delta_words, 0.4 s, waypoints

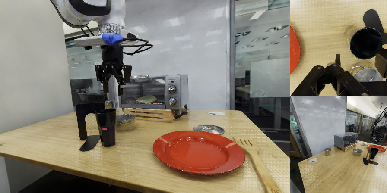R -118 47 508, -10 99 5, -89 -11 45, 61. Camera 246, -1 13 99, 100 7 0

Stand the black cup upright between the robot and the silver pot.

R right 1 up 5 near 3 tipaway 0 open 1
